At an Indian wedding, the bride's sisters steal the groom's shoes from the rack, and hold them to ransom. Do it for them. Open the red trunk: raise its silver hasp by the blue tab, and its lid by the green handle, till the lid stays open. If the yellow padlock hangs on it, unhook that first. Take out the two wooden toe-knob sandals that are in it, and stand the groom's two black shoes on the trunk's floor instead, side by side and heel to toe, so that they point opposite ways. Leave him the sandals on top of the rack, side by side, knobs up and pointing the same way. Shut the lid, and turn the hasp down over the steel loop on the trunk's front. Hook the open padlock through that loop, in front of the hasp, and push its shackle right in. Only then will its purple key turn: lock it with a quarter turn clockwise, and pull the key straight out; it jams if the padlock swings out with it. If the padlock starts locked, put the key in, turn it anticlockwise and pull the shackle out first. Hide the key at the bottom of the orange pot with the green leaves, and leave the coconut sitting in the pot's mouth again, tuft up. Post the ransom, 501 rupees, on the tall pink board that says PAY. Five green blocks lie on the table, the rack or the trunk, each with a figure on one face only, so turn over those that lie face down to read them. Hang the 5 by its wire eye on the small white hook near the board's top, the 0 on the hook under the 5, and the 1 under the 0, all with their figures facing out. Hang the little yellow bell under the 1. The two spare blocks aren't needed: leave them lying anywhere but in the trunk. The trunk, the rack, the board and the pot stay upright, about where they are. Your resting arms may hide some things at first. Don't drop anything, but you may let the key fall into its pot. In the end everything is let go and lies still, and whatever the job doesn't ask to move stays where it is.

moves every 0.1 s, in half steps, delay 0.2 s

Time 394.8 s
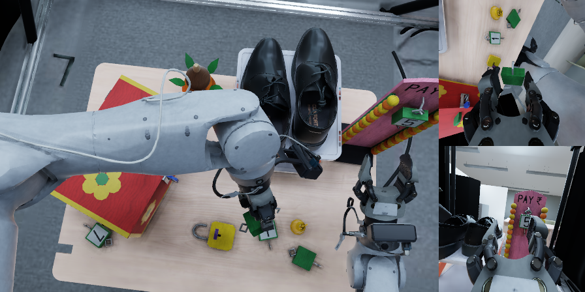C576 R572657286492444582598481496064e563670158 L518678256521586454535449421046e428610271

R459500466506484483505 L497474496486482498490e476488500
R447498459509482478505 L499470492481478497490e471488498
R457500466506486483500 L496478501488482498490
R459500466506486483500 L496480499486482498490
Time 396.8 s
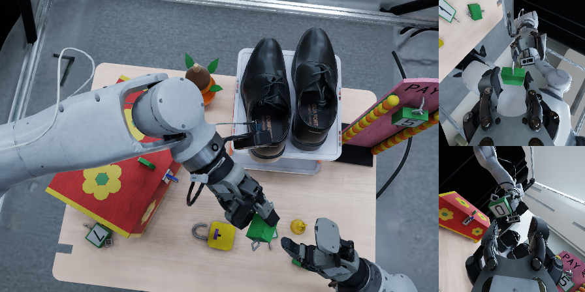C576 R527655252423455546559424526068e583656148 L518658254562549438559420496046e404617264

R486500488503494493500 L500496498494496499490
R488498490501496496500 L500498500496496499490
R493498493 L502494502484488498490
L506488501473480498490
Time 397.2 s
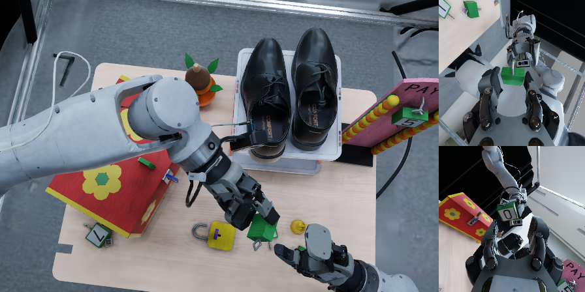C576 R525655250420458543556421527068e585655148 L518657254564546439559419500046e403619263

Re515494506 L504490501469478496490
Re517494508 L504488499469478496490
L502496500482486499490e487530482
L500498498494496499490e497518490
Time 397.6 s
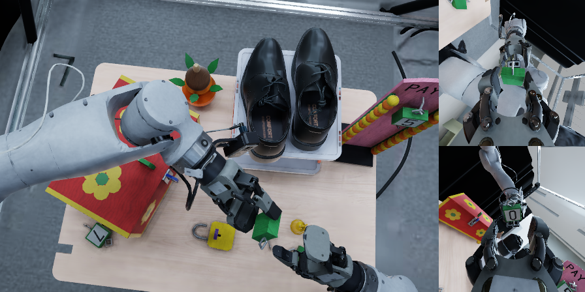C576 R524655249420458542555421527068e586654148 L519655255574532441555421527046e400623260

hold
hold
hold
hold
